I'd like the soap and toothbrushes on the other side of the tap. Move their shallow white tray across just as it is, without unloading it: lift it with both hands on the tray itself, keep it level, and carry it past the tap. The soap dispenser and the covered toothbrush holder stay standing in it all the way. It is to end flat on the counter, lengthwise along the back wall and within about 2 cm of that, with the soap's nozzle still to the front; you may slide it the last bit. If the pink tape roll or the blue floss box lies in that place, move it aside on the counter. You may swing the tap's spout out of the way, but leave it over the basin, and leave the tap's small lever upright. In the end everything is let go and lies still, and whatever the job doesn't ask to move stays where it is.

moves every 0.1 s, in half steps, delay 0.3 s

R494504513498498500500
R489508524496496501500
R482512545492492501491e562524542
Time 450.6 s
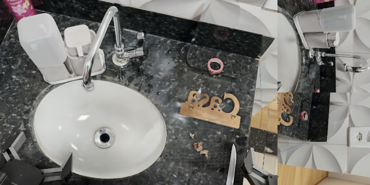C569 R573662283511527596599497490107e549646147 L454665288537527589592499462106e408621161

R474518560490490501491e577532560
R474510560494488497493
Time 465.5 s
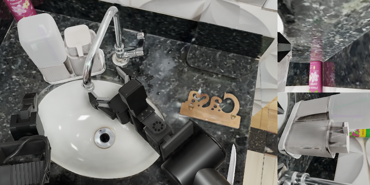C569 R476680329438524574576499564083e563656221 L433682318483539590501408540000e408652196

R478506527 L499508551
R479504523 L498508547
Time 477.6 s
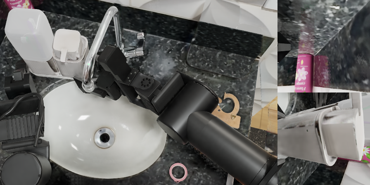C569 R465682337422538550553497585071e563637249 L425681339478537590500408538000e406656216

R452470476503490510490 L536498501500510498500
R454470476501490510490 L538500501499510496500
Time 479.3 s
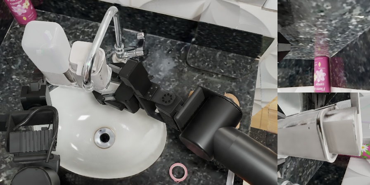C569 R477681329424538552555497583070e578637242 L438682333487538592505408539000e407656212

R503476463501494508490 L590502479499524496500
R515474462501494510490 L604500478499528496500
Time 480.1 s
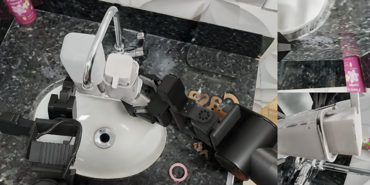C569 R499682321426537555559497581069e593636229 L460683328506538592513408537000e408656212

R506474473503496510490 L592500477499524496500
R507472475503496508490 L589498476499524496500
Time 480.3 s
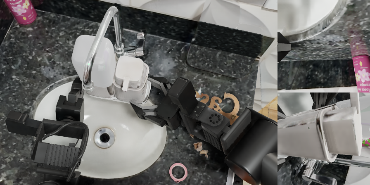C569 R503682320426538556559497581069e597635226 L465683327510538592515408537000e409657213

R520468473503496510490 L603494474497528496500
R507470477503494510490 L589496476497524496500
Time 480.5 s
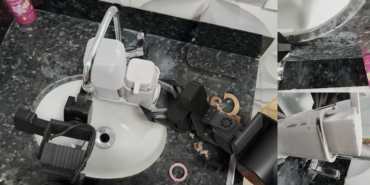C569 R509683318427538557560497580069e600633223 L471684326515538591516408536000e409657213

R507468479503494508490 L589492476499524496500e520508501
R521462477503496508490e519492465 L601486472499526496500
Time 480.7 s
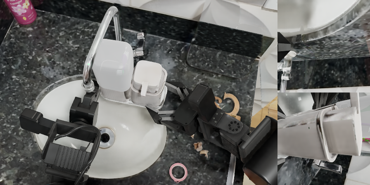C569 R512682317427538558561497579069e602632221 L475683325519538591518408535000e410657214

R505466481503496510490e510500472 L585488474497522494500
R506468485503496510490 L588488480497520496500
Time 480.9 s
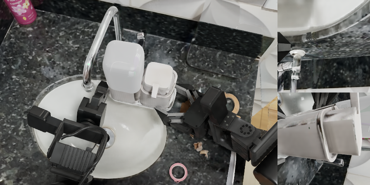C569 R519682316428538558562497578069e605630217 L481683324524538589520408534000e411658215

R523464489503496508490 L604484480499524496500
R509466491503494508490 L590486479499520494500
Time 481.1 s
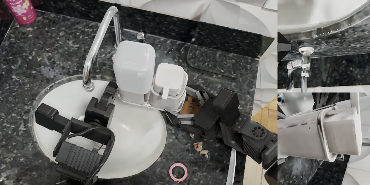C569 R524680314429538559563497578069e607629214 L486682323528538588521408533000e413659216

R508470497503494508490 L589488484499518496500
R522470501503494508490 L603490488497520496500
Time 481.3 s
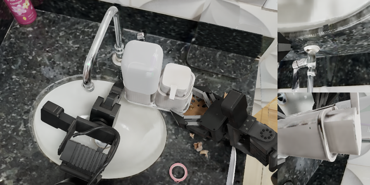C569 R529679314429538560564498577069e609628212 L492681324532539587523408532000e414659217

R510472501505494507490 L591488487499518496500e527508535
R508476511505494507490 L588488496499516496500e530506540
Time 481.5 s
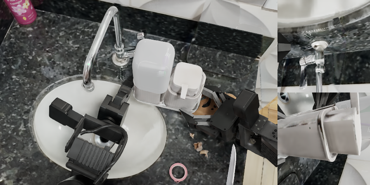C569 R533679314429538560564498577069e610626211 L496680324533539586524408532000e417660220

R519480520503494508490 L599492502499518496500
R502476514505494507490 L584488496499516496500
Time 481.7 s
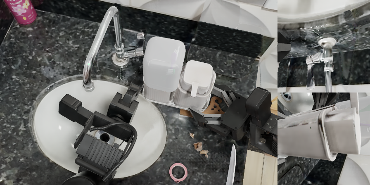C569 R539678315430537561565498576069e611625210 L502680325536539585524408532000e420661223

R495480525505494507490 L579490505499514496500
R503486540503492506490 L588496520499512496500
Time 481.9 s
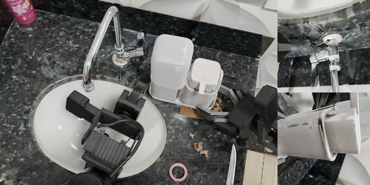C569 R544678317430538560565498576069e612624210 L507680327537539584525409532000e423662226

R490480532505492505490 L574490512501512496500e531498548
R489480536505494507490e477522525 L573488514501512496500e528494555
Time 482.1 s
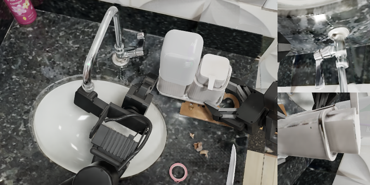C569 R547678318430537561565498576069e611624211 L509680329538539584525409532000e425662229

R494486547505492507490e469528537 L580494525502512498500
R485486536505494507490 L571490516501510496500
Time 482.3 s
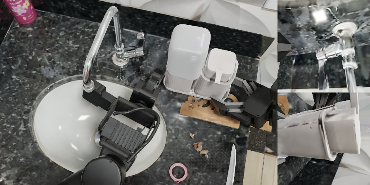C569 R551678322430538561565498576069e610625213 L514681333538540583525409532000e429662233

R483486535505494507490 L570488512501510496500
R485492538503492508490 L571494514501512496500e533488546
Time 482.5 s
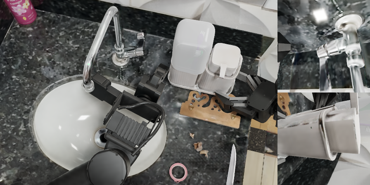C569 R554679326430538561565498576069e609626215 L517682337539540583526409532000e431661238

R481488535505492507490 L566490511501512496500e523486547
R472490528505492505490 L559490506504512497500
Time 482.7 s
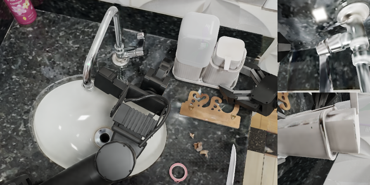C569 R557680331430538561565498576069e606628219 L520683341538540583526409532000e435661242

R467494525505492505490 L557496500503510495500
R467494521505492505490 L554496497501510496500
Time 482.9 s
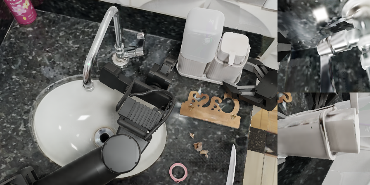C569 R560680334430537561565499576069e604629221 L523683345539540583525409532000e437660246

R463490513505492505490 L551492489499510496500e510490527
R461490509505492505490 L549490487501512496500e504488528
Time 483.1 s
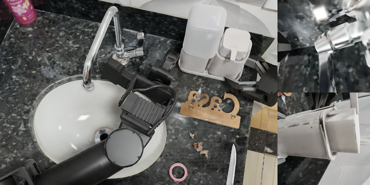C569 R561682337430537561565498576069e603629224 L524684347539539584525408531000e438659248

R461494507505492505490 L546492486504512497500
R459498508503492506490 L544498484502512498500
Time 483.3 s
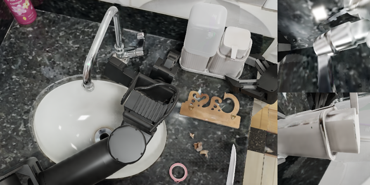C569 R562682338430537561565498576069e602630225 L524685348538540583525409532000e439658250

R460502502503492506490 L544502482499510496500
R462502499503492506490 L541506478497510496500
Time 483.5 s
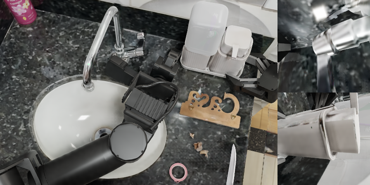C569 R562683339430537561565498576069e600630226 L525685350539539584525408531000e439657252

R461502495503492506490 L539506474498510498500e498492516
R461502493501492504490 L537506475498510498500e495490521
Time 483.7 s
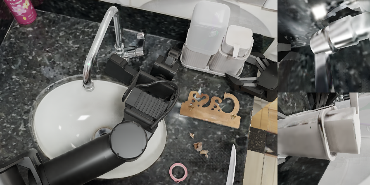C569 R562683340430536562566498575069e599631227 L525685351539538584525408530000e439657253

R459502494501492504490 L535506475498512500500
R459502494501492504490 L535506473496512499500
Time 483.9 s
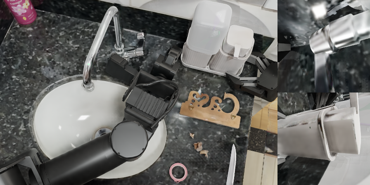C569 R563684340430535562566498575069e599631228 L525685351539537584523408530000e439656254

R459502494501490504490 L535506473496510499500
R461502493500490502490 L537506473498510498500
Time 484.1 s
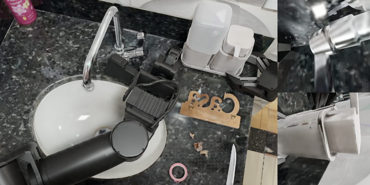C569 R563684340430535562566498575069e599631228 L525685351539537584524408530000e438656256

R461502493500492502490 L537504473498510498500
R460502491500492502490 L537504473496510499500
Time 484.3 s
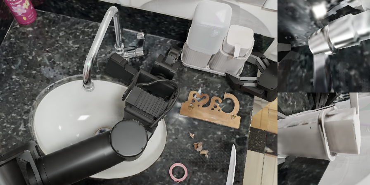C569 R562684340430535562565498576069e599631228 L525685351539537584524408530000e438655256

R460502491500492502490 L537504473496510499500
R460502491501492504490 L537504473498510498500
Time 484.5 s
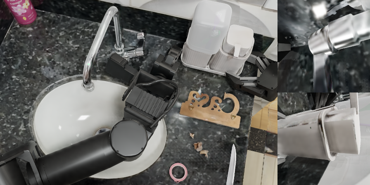C569 R562684340430535562565498576069e598632228 L525686351539537584524408530000e438655256

R469500494501494504490 L528504480498510498500
R479500495501496504490 L518502485498510498500
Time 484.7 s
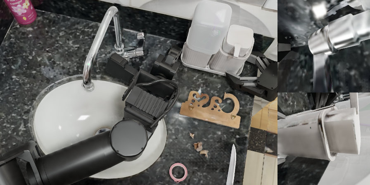C569 R562684340430535562565497576069e599631228 L525686351539538584524408530000e438655256

R490498497500498502514 L509500493496510499500
R498498500500500502500 L502498500498506500500
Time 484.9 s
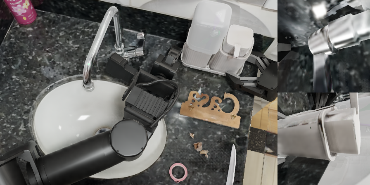C569 R562684340430535562565498576069e599632228 L525686351540537584524408530000e437655256

R498498498500500502507
L498498502e492492515
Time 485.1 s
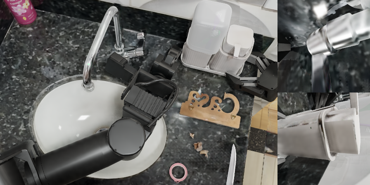C569 R562684340430535562565498576069e598632228 L525686351542538582525408530000e436655257

R505500493 L494498501e488492516
R509498491 L492492503
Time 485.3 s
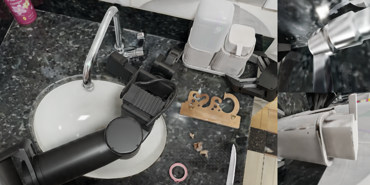C569 R562683340429534562565498576080e598632228 L526686351543538581525408530000e435655257

R521488477 L482480486500500500514
R532480467 L471470468500500500508
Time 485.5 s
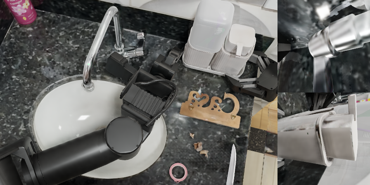C569 R562683340429534562565498576078e599632227 L526686350544539581525408530000e434654258

R546466453500502498511 L465456450500500500533
R547454443498500500511 L461446439500500500527
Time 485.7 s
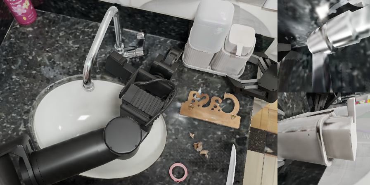C569 R563682338429533562565499576078e601631225 L525684350544539581525408530003e432654258

R540462452500500500511 L471452452500500500532
R528474466500500498506 L479470465498500500519
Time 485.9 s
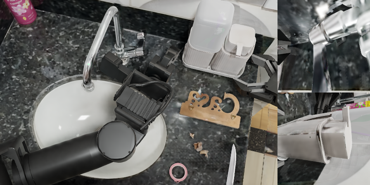C569 R567678333429534562565498576081e606628220 L521679345544539581526408530017e427654257

R512490482 L490486483500500500511
R506496497 L495498497
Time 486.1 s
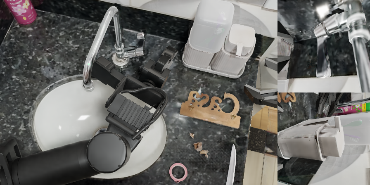C569 R571674329429534562565499576088e609625216 L519674340544538581526408530036e424654256

R500502500 L496504501
L496502501
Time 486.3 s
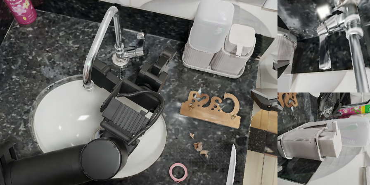C569 R573672326429534562565498576092e611623213 L517671337544538581526408530050e421654255

L496502501
L496502501
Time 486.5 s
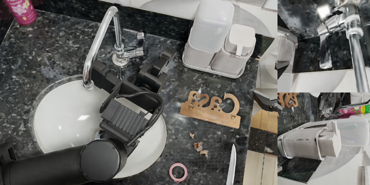C569 R573672326429534561565498576092e612623212 L517671337544538581526408530050e421654255

L496502501
hold
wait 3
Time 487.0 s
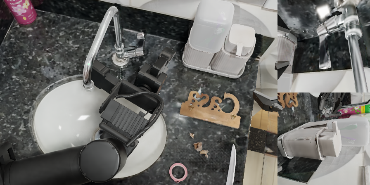C569 R573672326429534562565499576092e612623212 L517672337544538581526408530050e421654255

hold
hold
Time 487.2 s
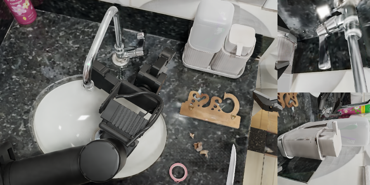C569 R573672326429534562565499576092e612623212 L517672337544538581526408530050e421654255

hold
hold
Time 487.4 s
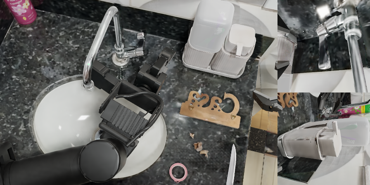C569 R573672326429534562565499576092e612623212 L517672337544538581526408530050e421654255

hold
hold
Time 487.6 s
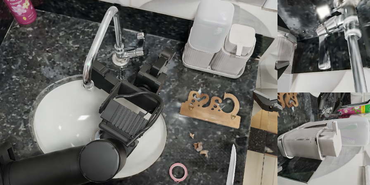C569 R573672326429534562565499576092e612623212 L517672337544538581526408530050e421654255

hold
hold
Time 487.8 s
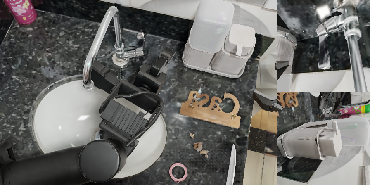C569 R573672326429534562565499576092e612623212 L517672337544538581526408530050e421654255

hold
hold
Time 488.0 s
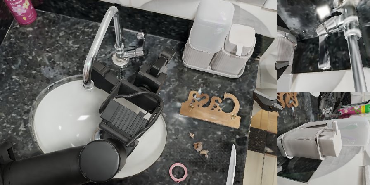C569 R573672326429534562565499576092e612623212 L517672337544538581526408530050e421654255

done
